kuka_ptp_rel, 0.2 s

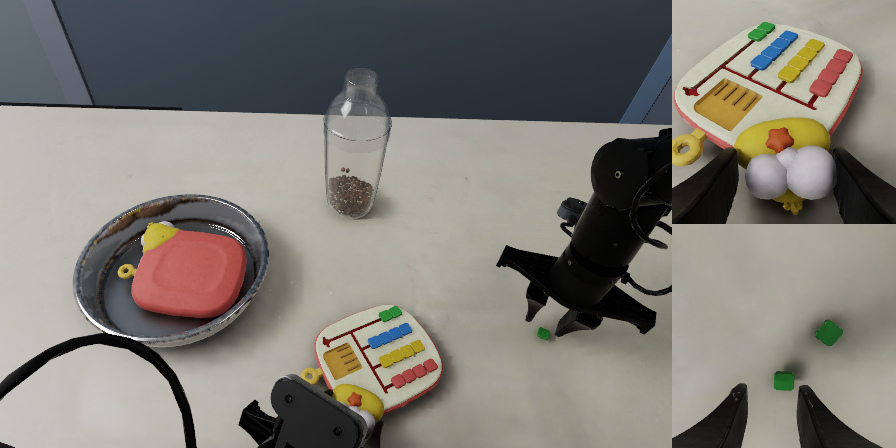R joints 12 105 -56 -3 50 40, 301 -266 35, 2 2 -100, -50 -87 -3, 27. L joints -82 121 -34 -61 -53 6, 175 -24 25, 74 -44 -51, -51 -86 1, 55. Camera 0 7 509, 68 -2 -73, 3 -100 4

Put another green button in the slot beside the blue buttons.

R: PTP_REL {A1 -0.01, A2 0.24, A3 0.09, A4 0.04, A5 -0.24, A6 -0.06}
R: GRIP(28.2)
L: GRIP(14.3)
